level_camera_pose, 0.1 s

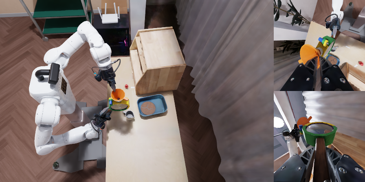R -188 1180 470, 62 -62 48, 68 73 7, 24. L -133 971 516, 23 85 -48, -44 53 73, 3. Camera 1431, 1 89 46, 100 -1 0
R453795368562438548568573507024 L467743379523585452456553573003

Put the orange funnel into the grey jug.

R453795368562438548568573507000 L467741379523585453456552573000
